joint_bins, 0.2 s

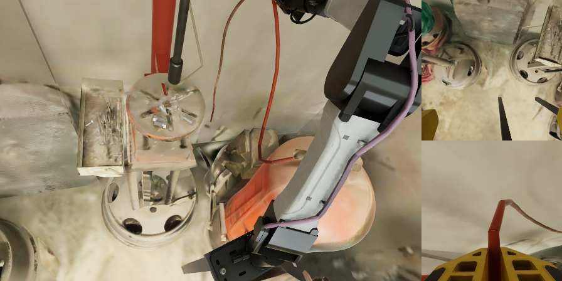R joints -37 123 98 -10 -33 22, 523 -508 176, 87 3 -49, -31 -74 -60, 9. L joints 13 78 99 -83 5 10, 280 278 316, 47 2 -88, 2 -100 -1, 94. Camera 48 -12 567, 33 -36 -87, -42 -88 21

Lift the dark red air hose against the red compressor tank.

132 122 112 127 137 123 0 128 128 128 128 128 128 255
